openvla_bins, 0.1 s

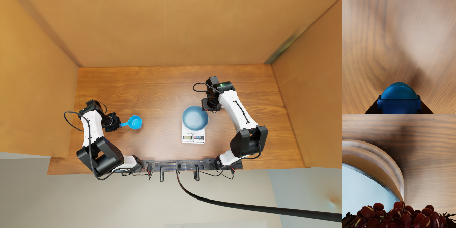R 226 -29 808, -1 33 95, 100 0 0, 58. L -320 71 813, 21 29 93, -21 -92 33, 23. Camera 898, -1 -33 -95

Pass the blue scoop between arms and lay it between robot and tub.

118 134 127 128 130 133 145 128 128 128 128 128 128 51
